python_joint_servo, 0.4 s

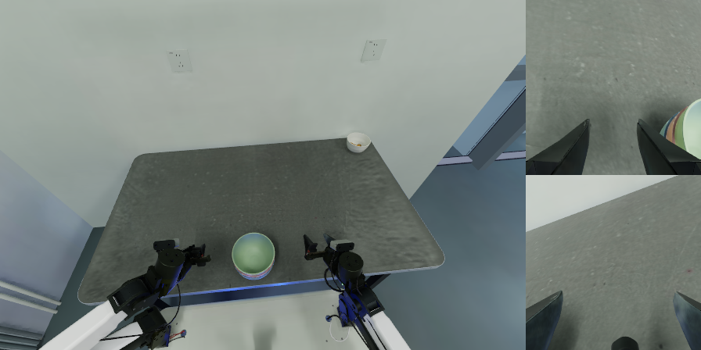R joints 16 0 0 -12 -1 24, 229 -232 120, 92 29 -27, 17 -90 -40, 85. L joints -49 35 29 -31 -23 -37, 209 169 166, 77 -29 -57, -14 -94 30, 37. Camera -120 -28 864, 66 -4 -75, -9 -100 -2
right.servo_j([0.280, 0.008, 0.001, -0.211, -0.020, 0.420])
right.gripper.move(0.085)
left.servo_j([-0.856, 0.602, 0.501, -0.535, -0.402, -0.643])
left.gripper.move(0.037)

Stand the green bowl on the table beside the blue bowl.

left.servo_j([-1.064, 1.119, 0.941, -0.920, -0.394, -0.991])
left.gripper.move(0.036)
